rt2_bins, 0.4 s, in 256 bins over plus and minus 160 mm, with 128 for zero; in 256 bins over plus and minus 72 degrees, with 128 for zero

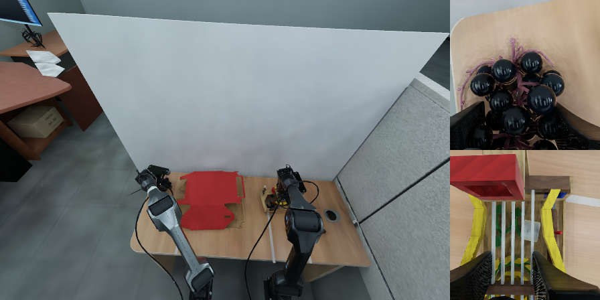R 395 -216 82, 15 -26 -96, -97 -20 -9, 38. L 420 458 25, 38 -1 -92, -14 -99 -4, 64. Camera -120 79 924, 69 3 -72, 8 -100 3

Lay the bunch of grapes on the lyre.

0 127 128 122 128 128 129 191 126 128 140 128 128 128 153
